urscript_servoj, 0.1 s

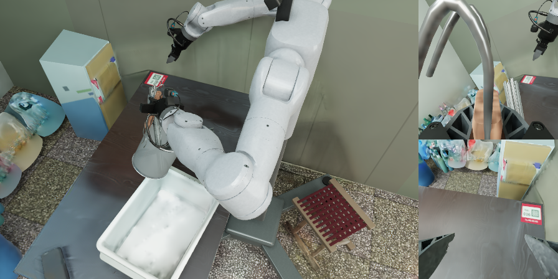R joints -60 -34 44 -95 82 42 -27, 515 -265 359, 57 9 -81, 14 -99 -1, 82. L joints 84 -2 -47 -130 -40 -6 11, 397 134 517, 75 -60 -28, -66 -63 -41, 14. Camera -41 822 1327, 20 -58 -79, -95 -33 0
servoj([-1.0538, -0.5973, 0.7600, -1.6502, 1.4359, 0.7366, -0.4736]) # right
rq_move(1) # right
servoj([1.4652, -0.0392, -0.8193, -2.2724, -0.6945, -0.1007, 0.1972]) # left
rq_move(210) # left

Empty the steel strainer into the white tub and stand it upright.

servoj([1.4992, 0.1552, -0.7783, -2.2381, -0.7306, -0.2248, 0.3266]) # left
rq_move(255) # left
